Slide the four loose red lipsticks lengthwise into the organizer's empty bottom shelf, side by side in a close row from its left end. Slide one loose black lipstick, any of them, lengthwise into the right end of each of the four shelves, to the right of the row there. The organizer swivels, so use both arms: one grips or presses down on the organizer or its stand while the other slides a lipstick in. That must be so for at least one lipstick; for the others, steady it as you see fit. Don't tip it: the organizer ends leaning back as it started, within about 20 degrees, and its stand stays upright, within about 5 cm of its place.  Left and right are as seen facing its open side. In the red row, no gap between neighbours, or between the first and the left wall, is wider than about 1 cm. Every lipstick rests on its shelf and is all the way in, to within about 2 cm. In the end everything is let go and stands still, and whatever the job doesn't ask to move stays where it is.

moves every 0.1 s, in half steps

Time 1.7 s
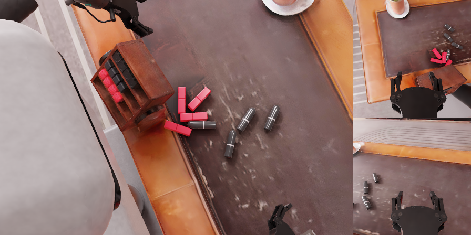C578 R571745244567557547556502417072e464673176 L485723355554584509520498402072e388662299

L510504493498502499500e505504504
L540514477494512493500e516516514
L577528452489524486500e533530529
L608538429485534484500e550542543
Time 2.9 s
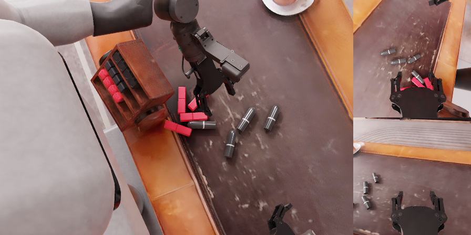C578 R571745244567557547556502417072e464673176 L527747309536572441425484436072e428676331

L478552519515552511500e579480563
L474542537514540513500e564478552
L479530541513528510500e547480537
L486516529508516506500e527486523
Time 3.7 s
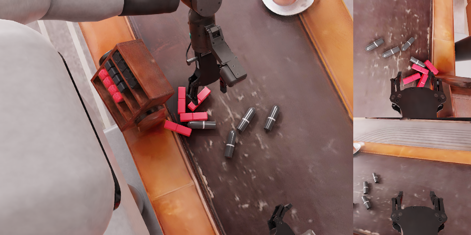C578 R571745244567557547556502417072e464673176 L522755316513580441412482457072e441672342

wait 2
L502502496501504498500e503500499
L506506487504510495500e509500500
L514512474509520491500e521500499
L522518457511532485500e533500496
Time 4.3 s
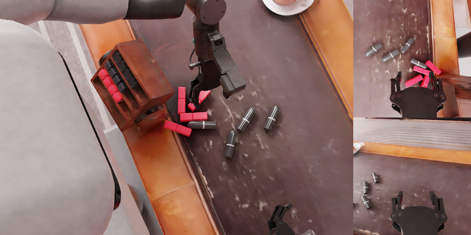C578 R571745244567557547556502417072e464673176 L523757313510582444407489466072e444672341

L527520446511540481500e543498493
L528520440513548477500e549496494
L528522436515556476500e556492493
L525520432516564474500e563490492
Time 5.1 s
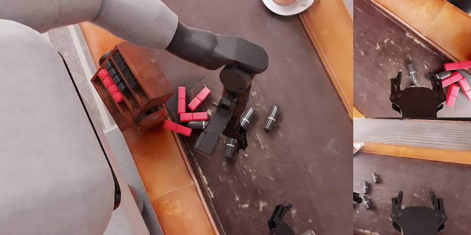C578 R571745244567557547556502417072e464673176 L531766289495591459420521556072e467667338

L491516487518578484500e564468490
L483516508520576490500e561466488
L483514527520570496500e556466489
L484510543520564500500e552466489
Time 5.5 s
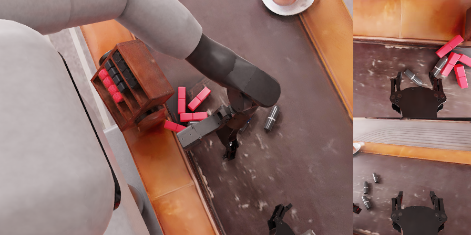C578 R571745244567557547556502417072e464673176 L527769291483596478463515592072e479660335

L487504556520556500500e544466492
L491498558519548502500e536470495
L494496557517538506500e528476491
L498496543514526504500e522482490
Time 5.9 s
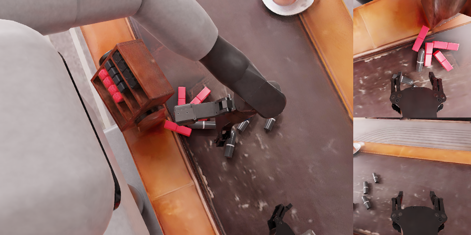C578 R571745244567557547556502417072e464673176 L525769301477597495492503600072e486655334

L501496527508514502500e512488497
L499498511502506501500e505496498
hold
hold
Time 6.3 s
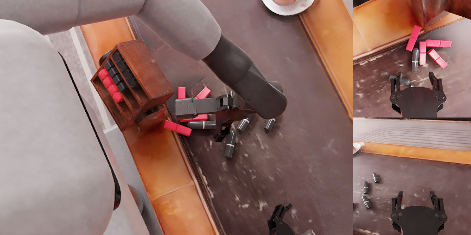C578 R571745244567557547556502417072e464673176 L525768304476597499498500600072e487654333

hold
hold
L500500500500500500460
L500500500500500500460
L500500500500500500471
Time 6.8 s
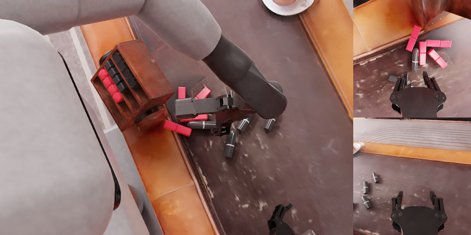C578 R571745244567557547556502417072e464673176 L525768304476597499498500600037e487654333

L500500500500500500490
hold
hold
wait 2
L500512500500502500500
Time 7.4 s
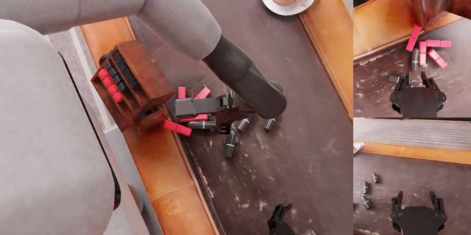C578 R571745244567557547556502417072e464673176 L525769304476597499498500600031e488654333

L499524502500506500500
L495530497502506501500
L493530497502506501500
L494528495499506502500
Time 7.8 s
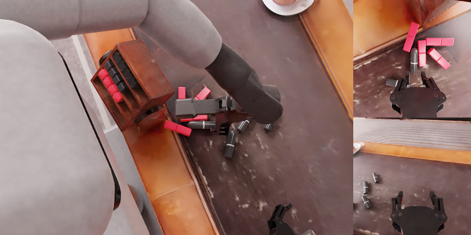C578 R571745244567557547556502417072e464673176 L525774305476597501503500600031e488656328

L495528497
L496530498
L495528497
L495522496
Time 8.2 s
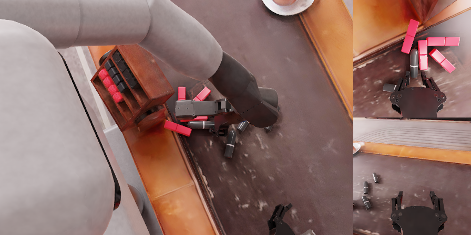C578 R571745244567557547556502417072e464673176 L525779305476597501504500600031e489658322

L495516496
L497510496500500500468
L497504496500500500468
L496504494500500500481
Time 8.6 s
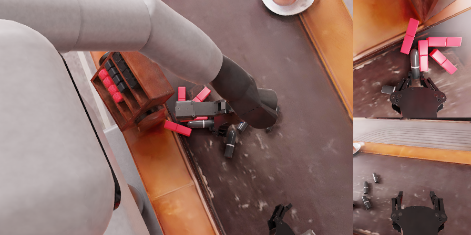C578 R571745244567557547556502417072e464673176 L525781305476597501504500600020e489659319

L496504494500500500481
L498502495500500500481
L498478490498492504490
L498454486499484506490
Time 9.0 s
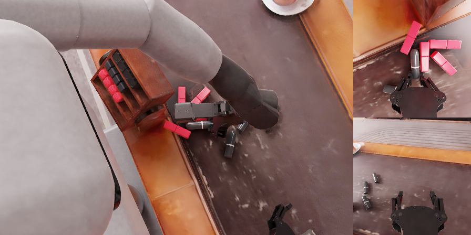C578 R571745244567557547556502417072e464673176 L524778304473596501499499600020e489658321

L508432484498478508490
L509420476498474510490e511468543
L514414471499474511490e515464538
L514414480502476510490
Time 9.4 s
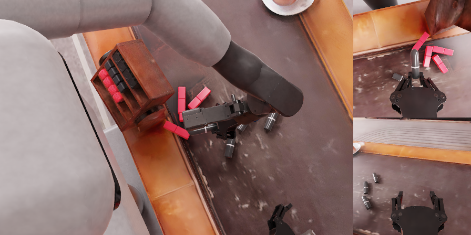C578 R571745244567557547556502417072e464673176 L524762299465594495480498598020e491653329

L513418473500476509490
L514420475501478507490
L511452485499488502490e516466518
L507484499e512476508
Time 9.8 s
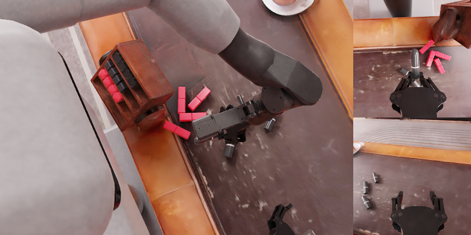C578 R571745244567557547556502417072e464673176 L526750295462592489468498595020e492647334

L500500509
hold
hold
hold
L496500494497498501490e499500502
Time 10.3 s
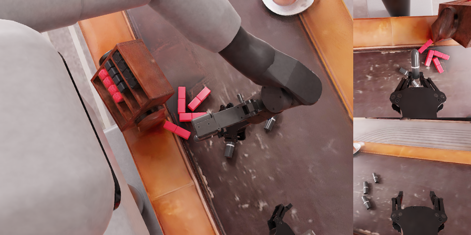C578 R571745244567557547556502417072e464673176 L526750295462592490468498595020e492647335

L481504478491490505490e491506509
L461506455481478507490e479512521
L443506434473468512490e467518533
L433500420466458517490e457522540
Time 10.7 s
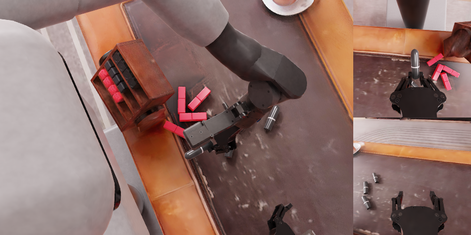C578 R571745244567557547556502417072e464673176 L518750284461586468450509586020e487649340

L429490410461448522490e446524545
L432478409460440523490e433522553
L441466413461432528490e421520556
L452456427463424531490e411516558
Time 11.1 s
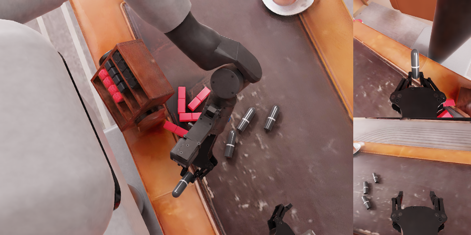C578 R571745244567557547556502417072e464673176 L507744265473565429414517548020e474652350

L463454447468418536490e402510558
L469456472473416543490e395502555
L470466497480416548490e391492549
L467478520489416552490e390482546
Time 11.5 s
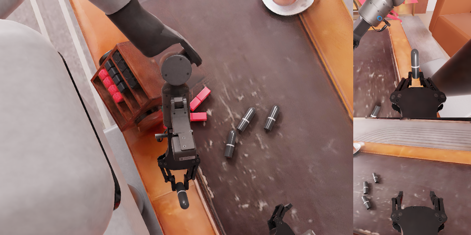C578 R571745244567557547556502417072e464673176 L503737260504548412400494492020e455653360

L452492537496422556490e391472540
L434502547502430558490e394464532
L414508553506436562490e401454527
L394508552510444564490e408446523
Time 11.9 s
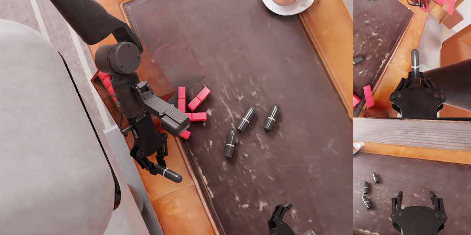C578 R571745244567557547556502417072e464673176 L488738272529560425437454438020e432644368

L378504545511454562490e417442517
L371496535510462560490e428442513
L369486525511470556490e439442507
L375478517509480551490e449444505
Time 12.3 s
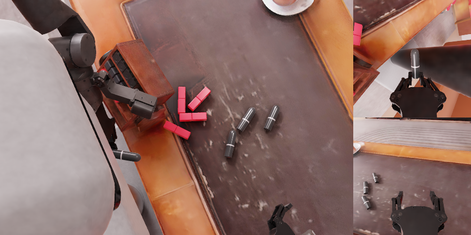C578 R571745244567557547556502417072e464673176 L465738279519576437475442422020e419633370

L390470508507486543490e461450504
L413472506504488533490e471458502
L434476500502494525490e480470500
L458486500502498514490e489482499
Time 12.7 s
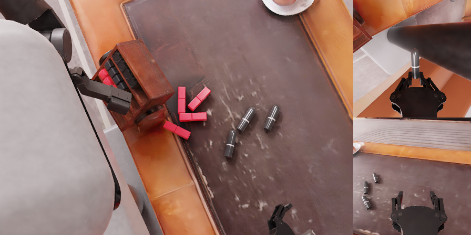C578 R571745244567557547556502417072e464673176 L446733280503581441497441419020e413625370

L487494500e496492500
L496498498
hold
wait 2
L504502502501496503490e500502500
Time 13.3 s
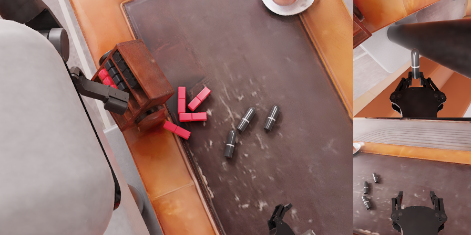C578 R571745244567557547556502417072e464673176 L444732281502581442498442419020e412624370

L513510510505492504490e503506499
L525520523510488507490e503514499
L530528534514482513490e504520497
L535530538517478517490e504526495
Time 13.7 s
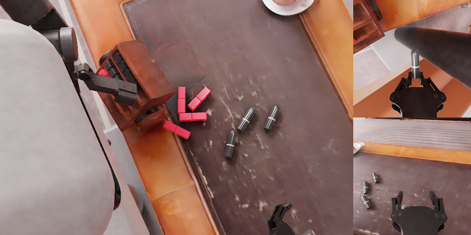C578 R571745244567557547556502417072e464673176 L449736286501586449513449415020e413627370

L534530540518476519490e503530493
L531526539514474522490e502532492
L526522534512474526490e502532490
L521514530510474527490e501534487
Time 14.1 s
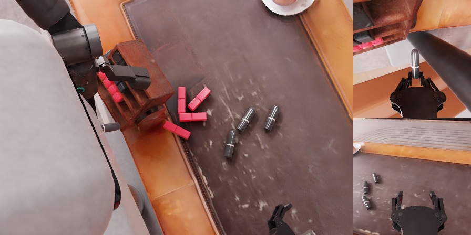C578 R571745244567557547556502417072e464673176 L454741293493590458538463415020e413633368

L517506521508476526490e498532486
L510500516503480526490e496530485
L508494506501482522490e495526487
L506492505500486518490e494522489
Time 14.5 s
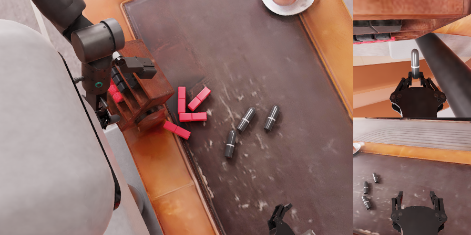C578 R571745244567557547556502417072e464673176 L455740296482589458556474421020e413639366

L504492502498490514490e495516491
L504496502498494508490e496510494
Le497504496
hold
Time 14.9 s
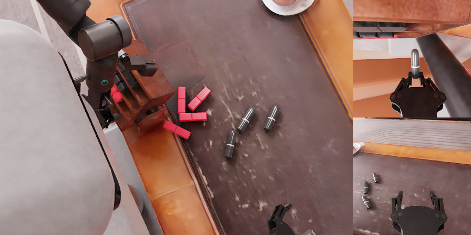C578 R571745244567557547556502417072e464673176 L455739296479588457560477424020e412641364

hold
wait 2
L509508504
L516516508
L524518511502498501490
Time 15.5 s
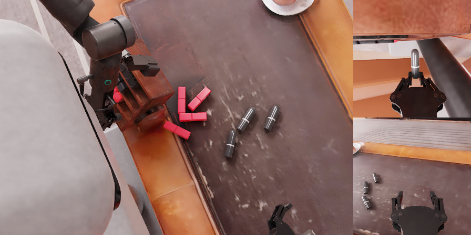C578 R571745244567557547556502417072e464673176 L457741297479588457561477424020e413643364

L522516510
L523516513
L522518515
L524518515
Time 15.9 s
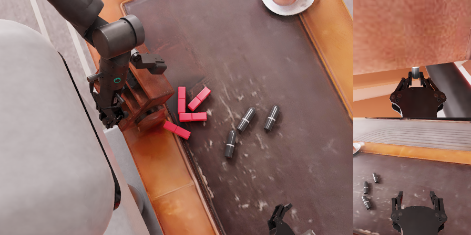C578 R571745244567557547556502417072e464673176 L460745299479588457561477424020e415646363

L523518513
L519514511
L519514511
L523516513e506522487
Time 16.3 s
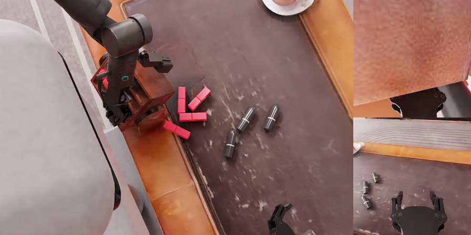C578 R571745244567557547556502417072e464673176 L464748301479588457561477424020e417649362

L525518514e507524485
L517516510
L513516510
L515514509
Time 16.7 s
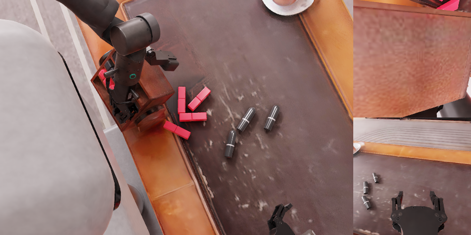C578 R571745244567557547556502417072e464673176 L467752303479588457561478424020e418652360

L513508506500500500514
L507502503500500500505
hold
hold
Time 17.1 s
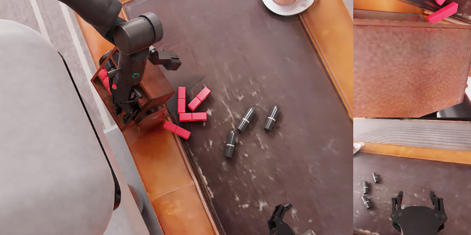C578 R571745244567557547556502417072e464673176 L468752304479588457561478424025e419653359

hold
hold
hold
L503478479503500493506
L505456460507500485506
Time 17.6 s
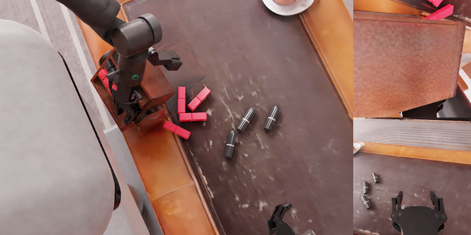C578 R571745244567557547556502417072e464673176 L469751303481589459561478424026e419653360

L521440441506502483505
L538436436508504482500
L551436433507504481500
L553440434503502484500
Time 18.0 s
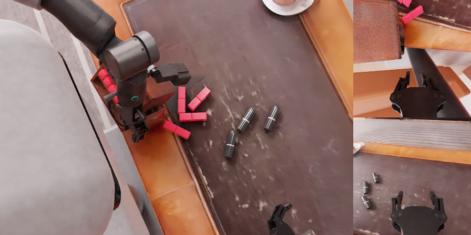C578 R571745244567557547556502417072e464673176 L477738290492593465556475421030e419654358

L534466461502500490500
L512488484
hold
hold
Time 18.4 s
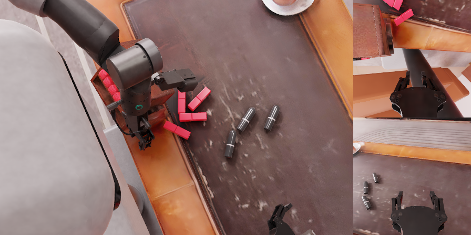C578 R571745244567557547556502417072e464673176 L480735287495594466556474421030e420657357

hold
L503504499e503504499
L514518498502492501500e512512492
L532538497505482504500e524526482
L546556495506474505500e537536473
L559570492511470505500e548542467
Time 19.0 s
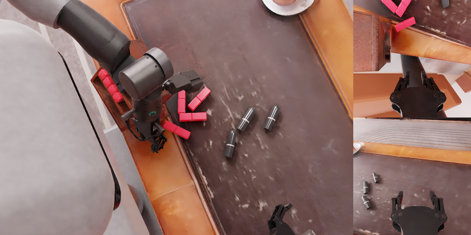C578 R571745244567557547556502417072e464673176 L487744286498595469567479429030e426663352

L566578491514466504500e559546459
L572582487516464503500e569546451
L576584489520464505500e579542444
L580578489523466502500e586538439
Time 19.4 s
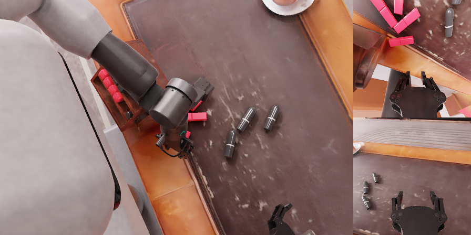C578 R571745244567557547556502417072e464673176 L500758284501598480583488445030e438671344

L583570492528468497500e588528435
L583558497529470494500e589520433
L585544502531474490500e586510434
L584528508532476488500e581502434
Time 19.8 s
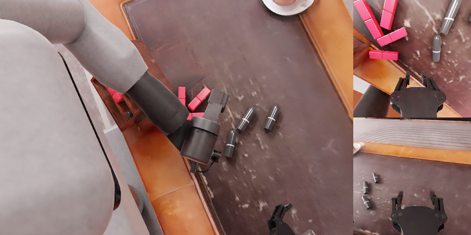C578 R571745244567557547556502417072e464673176 L517771284507600502593494464030e456675330

L581514511530480488500e573496439
L574502512527484484500e561492445
L565494513523486484500e548490454
L548490511517490488500e536490466
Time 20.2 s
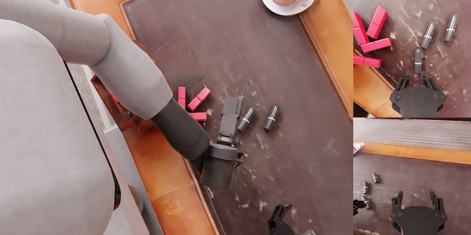C578 R571745244567557547556502417072e464673176 L533772286517596524597489476030e469674318

L529492509510494493500e523494480
L511498505e509498491
L503500504
hold
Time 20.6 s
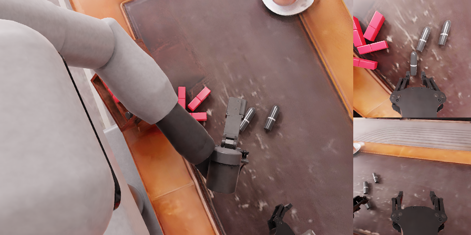C578 R571745244567557547556502417072e464673176 L536771287518595527597488478030e471673316

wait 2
L502512501502502501500
L502524501
L498526499
L496528500
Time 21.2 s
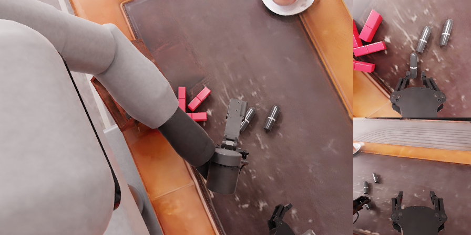C578 R571745244567557547556502417072e464673176 L537775287519594528596488477030e471674313

L496530498
L496528498
L496522498
L496516498
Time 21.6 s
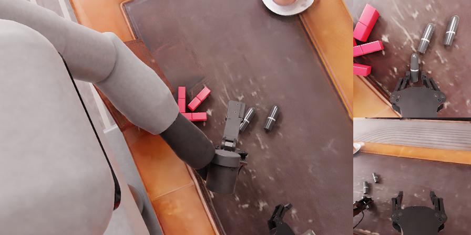C578 R571745244567557547556502417072e464673176 L537779287519594528596488477030e472674310

L496510498498502499469
L496506498498502499469
L500500500500500500482
L500500500500500500482
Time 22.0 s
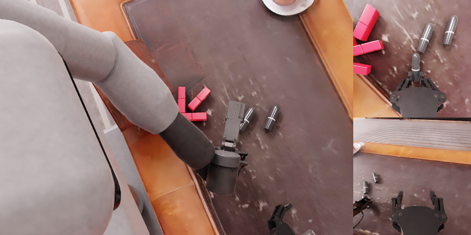C578 R571745244567557547556502417072e464673176 L537779287519594528596487477019e471674310

L502506501500500500482
L498504499
hold
hold
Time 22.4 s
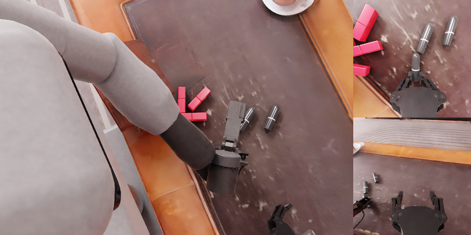C578 R571745244567557547556502417072e464673176 L537779287519594528596487477019e471674312

hold
L486482496489508499490
L474464494480514500490
L454450499477518498490
L442442491472520498490
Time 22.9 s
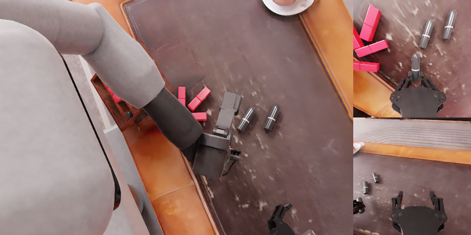C578 R571745244567557547556502417072e464673176 L531771286522597512593483469019e463674326

L427440490471520500490
L423436491472520498490
L419436489472520498490
L417436490472518498490
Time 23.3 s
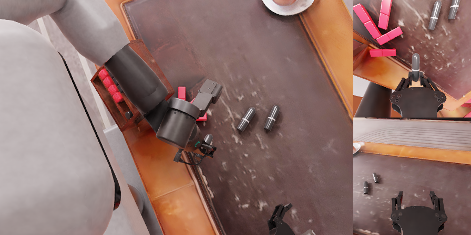C578 R571745244567557547556502417072e464673176 L515759283522597489588475460019e448669345

L416438492474518499490
L413438493474518499490
L417442492477516498490
L421446494480514500490
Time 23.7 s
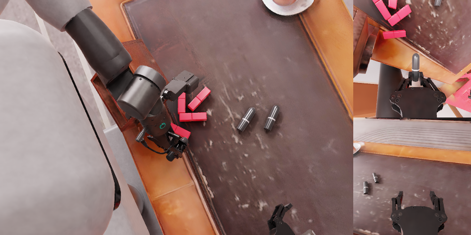C578 R571745244567557547556502417072e464673176 L497747281520593469582466454019e434659357

L453468496489508499490
L487490500
hold
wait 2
L479504501502506505490e499496502
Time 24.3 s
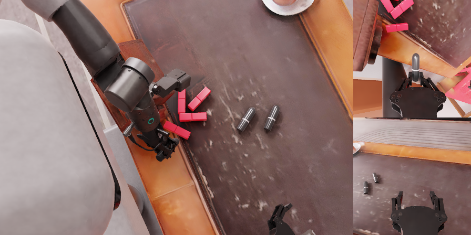C578 R571745244567557547556502417072e464673176 L494744281520592466581465454019e430656360

L428516508504524520490e498490508
L370524523509544533490e497480516
L338522548515554540490e495474520
L337512565516556541490e495474520
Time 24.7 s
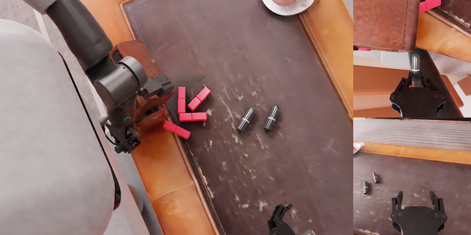C578 R571745244567557547556502417072e464673176 L470748285491595470570485430019e429653362

L368500566513548535490e495476515
L420496549508530521490e498484510
L470498521503512508490e500494504
L494500504
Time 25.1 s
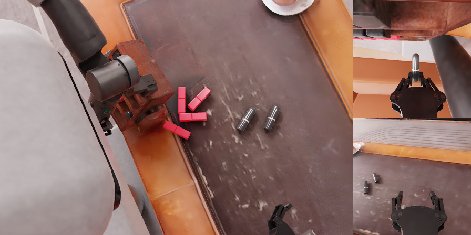C578 R571745244567557547556502417072e464673176 L451748295469593480553500415019e428649364

hold
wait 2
L509506504
L518512508
L518510508
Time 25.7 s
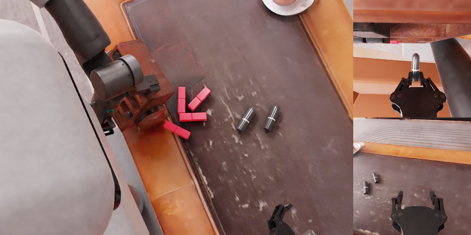C578 R571745244567557547556502417072e464673176 L453749296468593481552500415019e430650364

L521512507502498501490
L523514507
L521510507
L520512509
